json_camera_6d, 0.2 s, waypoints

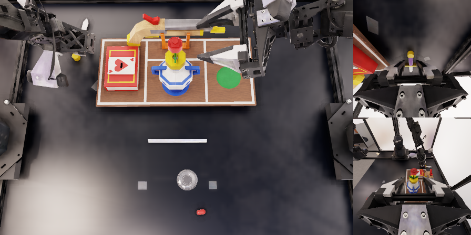R 49 -142 513, -93 9 35, 1 -97 25, 58. L -268 -193 759, 6 -8 100, -99 -14 5, 37. Camera 693, -1 -27 -96
{"right": {"position": [0.049, -0.142, 0.513], "rotation": [-0.361, -0.238, -0.902, 0.006, -0.967, 0.253], "gripper": 0.058}, "left": {"position": [-0.268, -0.193, 0.759], "rotation": [-0.136, 0.987, 0.083, -0.989, -0.140, 0.047], "gripper": 0.037}}

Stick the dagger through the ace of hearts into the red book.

{"right": {"position": [0.049, -0.142, 0.513], "rotation": [-0.361, -0.237, -0.902, 0.004, -0.967, 0.253], "gripper": 0.058}, "left": {"position": [-0.268, -0.194, 0.759], "rotation": [-0.136, 0.987, 0.084, -0.989, -0.140, 0.049], "gripper": 0.001}}
